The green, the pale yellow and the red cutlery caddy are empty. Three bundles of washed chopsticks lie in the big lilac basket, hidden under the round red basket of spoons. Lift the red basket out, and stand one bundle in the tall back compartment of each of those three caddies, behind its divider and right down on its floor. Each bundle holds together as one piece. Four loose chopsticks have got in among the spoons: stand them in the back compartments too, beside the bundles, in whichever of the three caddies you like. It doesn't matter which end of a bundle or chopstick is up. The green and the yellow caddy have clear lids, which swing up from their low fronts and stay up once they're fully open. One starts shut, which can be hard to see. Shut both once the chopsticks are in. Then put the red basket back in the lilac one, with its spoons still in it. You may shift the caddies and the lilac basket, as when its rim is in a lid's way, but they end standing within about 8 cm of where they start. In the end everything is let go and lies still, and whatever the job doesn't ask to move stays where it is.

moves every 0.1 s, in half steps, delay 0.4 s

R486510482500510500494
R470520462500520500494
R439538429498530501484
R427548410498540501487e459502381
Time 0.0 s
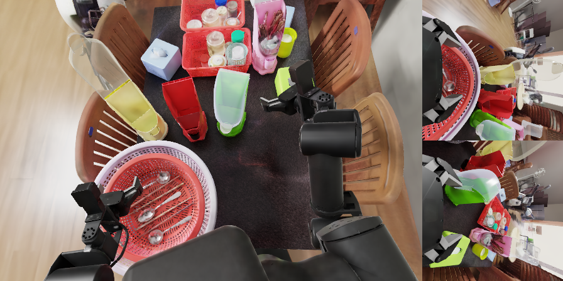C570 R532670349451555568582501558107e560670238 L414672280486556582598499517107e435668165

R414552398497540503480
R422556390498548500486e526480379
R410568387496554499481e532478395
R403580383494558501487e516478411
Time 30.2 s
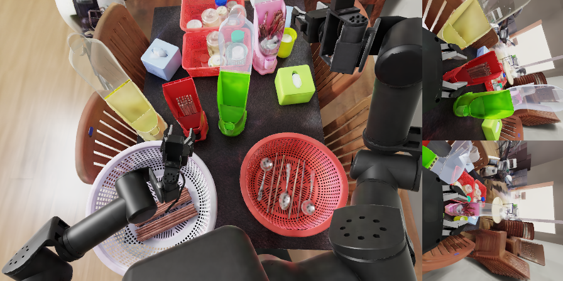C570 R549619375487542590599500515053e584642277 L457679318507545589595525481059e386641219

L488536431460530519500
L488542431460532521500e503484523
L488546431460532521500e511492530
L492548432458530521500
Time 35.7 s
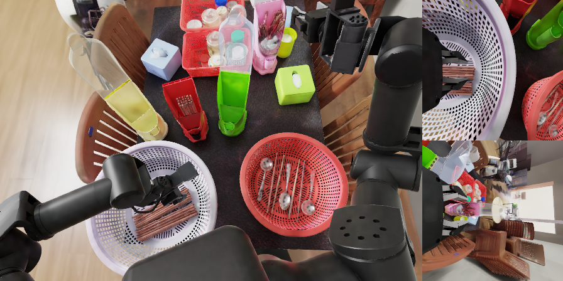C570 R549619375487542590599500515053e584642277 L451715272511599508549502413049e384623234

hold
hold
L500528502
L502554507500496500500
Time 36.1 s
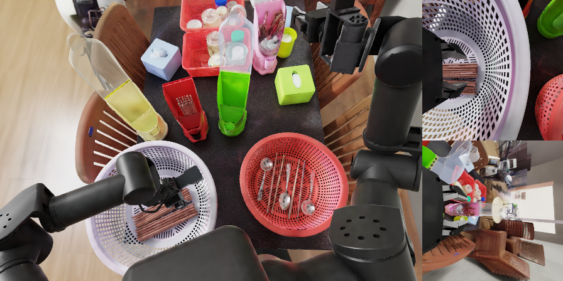C570 R549619375487542590599500515053e584642277 L450717271509599506548501412061e388626237

L504560501
L506554499
L506548499
L504548499
L503526497498498500489
L502506492498498500489
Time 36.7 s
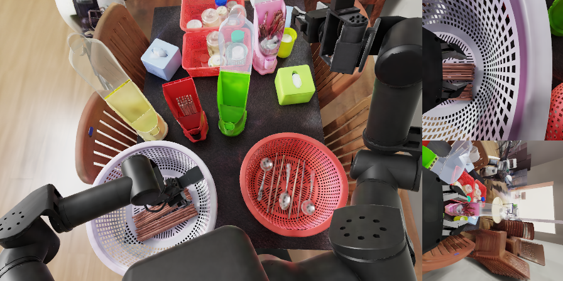C570 R549619375487542590599500515053e584642277 L451727272509599506550501413061e390629237

L502498499500500500460
L502498499500500500460
L502498499500500500460
L502498499500500500460
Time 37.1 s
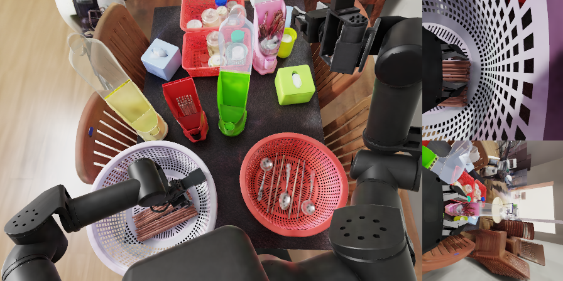C570 R549619375487542590599500515053e584642277 L451733272509599506550501414055e392632238

hold
L502482499501500494490
L502466500504500491490
L499438506510500484490
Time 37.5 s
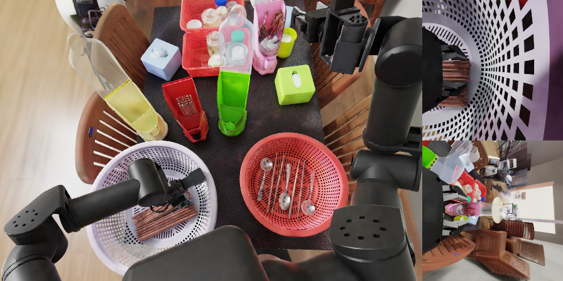C570 R549619375487542590599500515053e584642277 L451733272508599506550501414055e391632237

L502418509513498479490
L502402525520492478490
L509396537522486479490e458478444
L515388549522482477490e467486449
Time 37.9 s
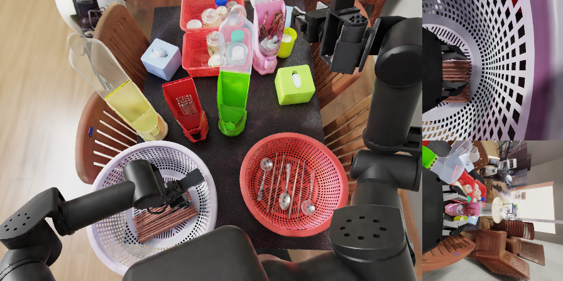C570 R549619375487542590599500515053e584642277 L452727271516598508550499413055e387629233

L518386552523478475490
L517384556525476475490
L515386555524478477490
L515386555524478477490
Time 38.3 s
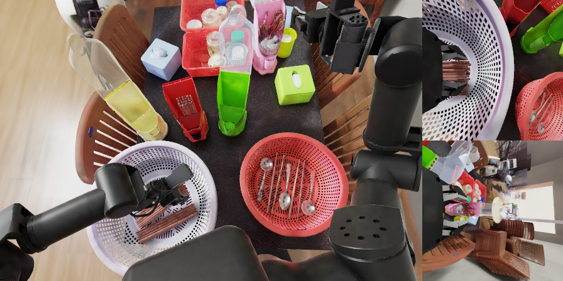C570 R549619375487542590599500515053e584642277 L454706277530593523558502418055e378623224

L515384557524478477490
L513384555524478477490e494500482
L513382555524478477490e497504487
L512408542517482480490
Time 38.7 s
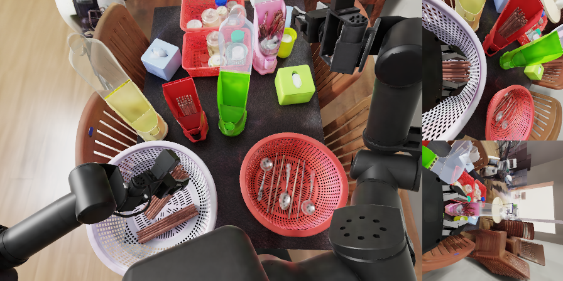C570 R549619375487542590599500515053e584642277 L458683288539581544571503430054e374620217

L509432531514488485490
L504466516508494494490
L501488504
hold
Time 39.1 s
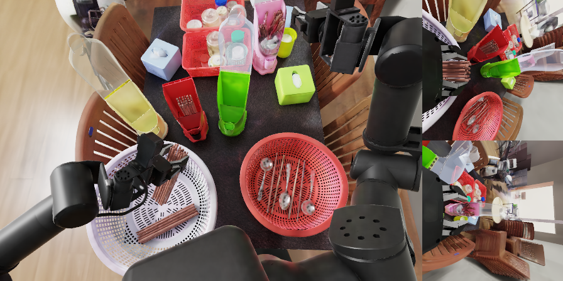C570 R549619375487542590599500515053e584642277 L461661298543566561581501442054e372619215

hold
L517486516507498498490
L536472531512496493490
L561454554522494487490
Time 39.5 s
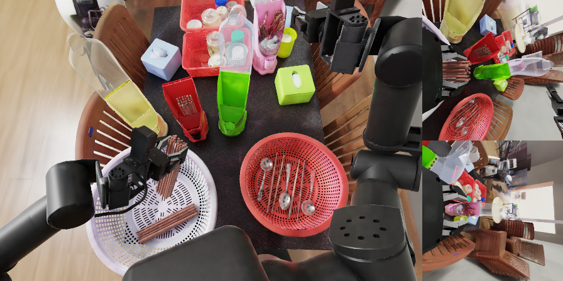C570 R549619375487542590599500515053e584642277 L461657300543563564583500444054e373619216

L575444570529490484490
L585440572529490482490
L586442570527492482490
L584444570527492482490e573556561
L584446570527490482490e583556557
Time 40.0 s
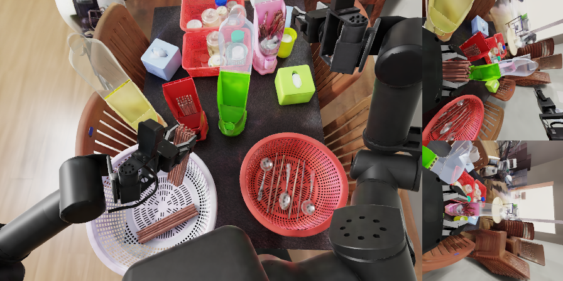C570 R549619375487542590599500515053e584642277 L472648310544549575586502448054e378624223

L574456576527492484490
L565466580526492486490
L547490586523492489490
L540506588522496493490
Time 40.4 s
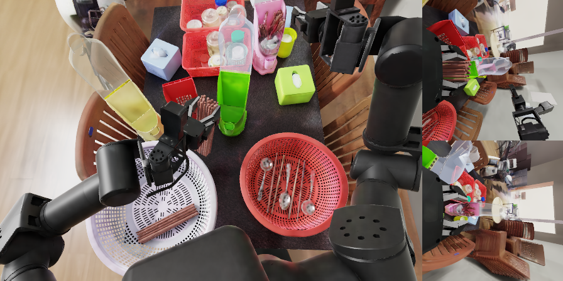C570 R549619375487542590599500515053e584642277 L489635325544526586589501455054e392633236

L526522597521494497490
L521528598521494497490e579526522
L515538580515494498490e571526513
L509546564511496497490
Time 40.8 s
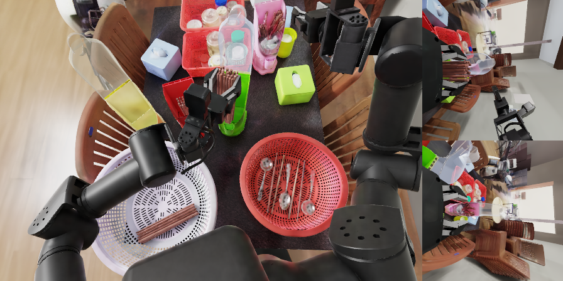C570 R549619375487542590599500515053e584642277 L500630343541505591591502459054e407639245

L504554536506498499490
L499570512
L500578500
L502582499
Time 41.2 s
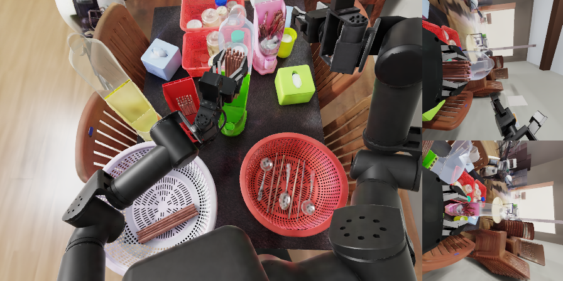C570 R549619375487542590599500515053e584642277 L504635359539491592592505461054e420644248

L502590499
L500592498496500501490
L499592498
L499586496
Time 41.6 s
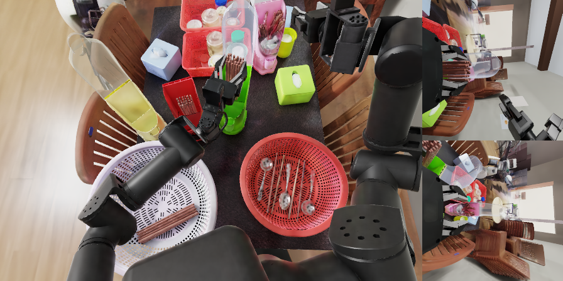C570 R549619375487542590599500515053e584642277 L504649361538491592592506462054e426648247

L500570492
L499556489
L502534492499500504490
L503524495
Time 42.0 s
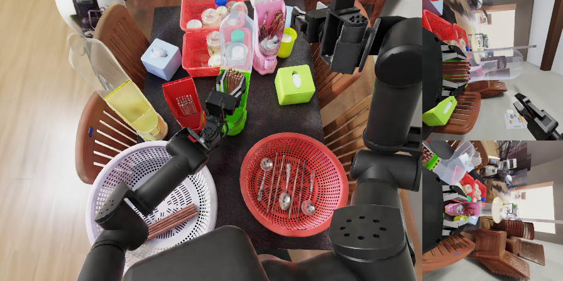C570 R549619375487542590599500515053e584642277 L504666360538492592592505462054e432651245

L503510497
hold
hold
hold
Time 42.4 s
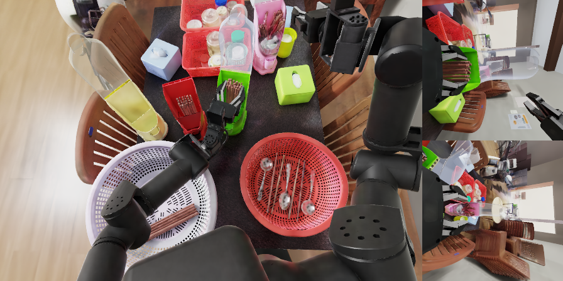C570 R549619375487542590599500515053e584642277 L504675358538495592592505462054e434650246

L500500500500500500514
L500500500500500500506
hold
hold
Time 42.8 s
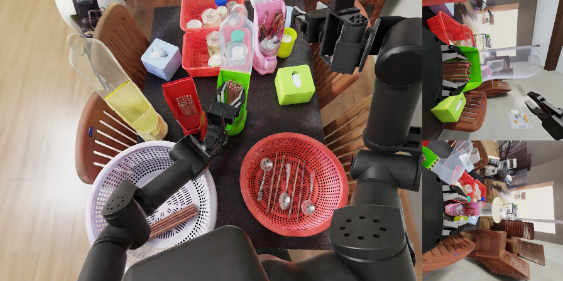C570 R549619375487542590599500515053e584642277 L503675358538495592592505462054e434650246

hold
hold
L496492484
L491484469
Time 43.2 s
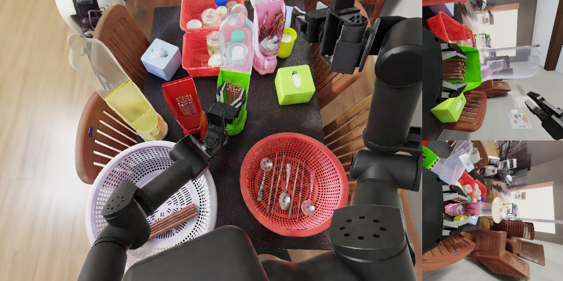C570 R549619375487542590599500515053e584642277 L503675358538495592592505462060e433651245

L485474443
L484468424498504501500
L475482409486510513500
L466496403476514523500
L455504396468516529500e381454458
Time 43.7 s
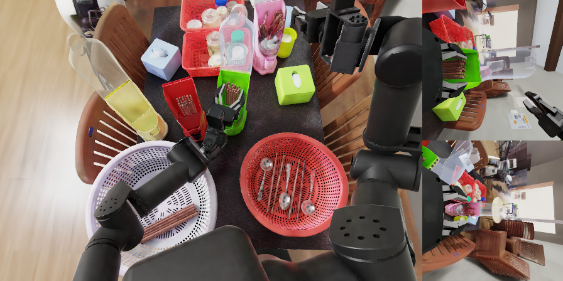C570 R549619375487542590599500515053e584642277 L501673352537496593593505463060e424649243

L454508392466520531500e396448456
L452508393464520530500
L451508397465518533500
L452514395465518533505
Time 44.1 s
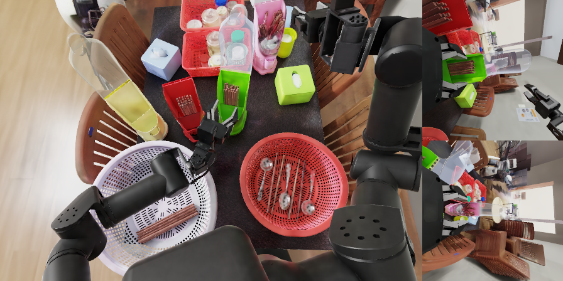C570 R549619375487542590599500515053e584642277 L494674333543518588588512454060e403643237

L451522397465518533505
L449530399465520533500e469462482
L449536397465520533500e479474487
L449542399465518533500
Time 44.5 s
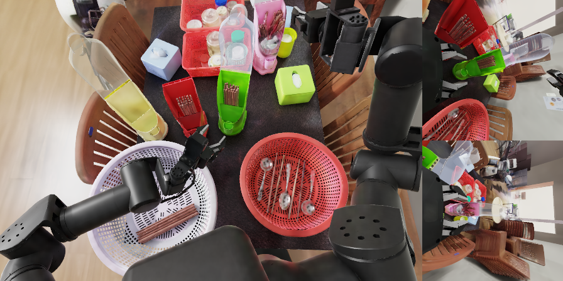C570 R549619375487542590599500515053e584642277 L484678310546552572578516439060e387632231

L450548401465518533500
L448552401463518534500
L451552399463518532500
L450554401465516533500e516508518
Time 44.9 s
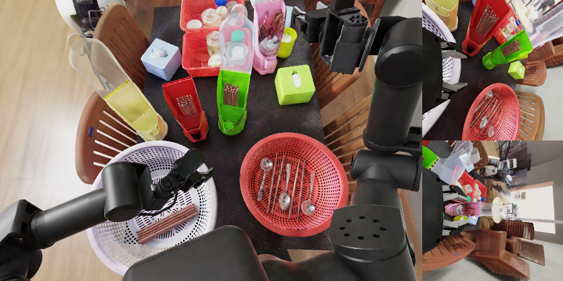C570 R549619375487542590599500515053e584642277 L473687288538579548564515425064e381624230

L448558401463516532500e521514522
L463566423471514524500
L472574448481510518500
L487564468487504509500
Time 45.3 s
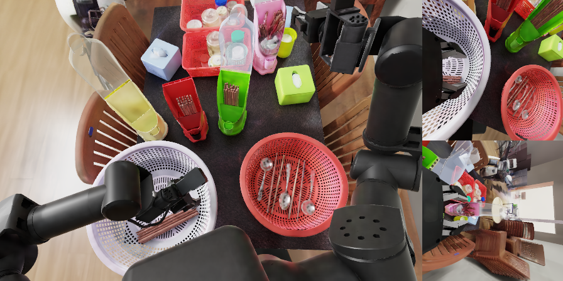C570 R549619375487542590599500515053e584642277 L462698267521596521551507415064e383622233

L498552485
L500528498e503498505
L499510496e499490506
hold
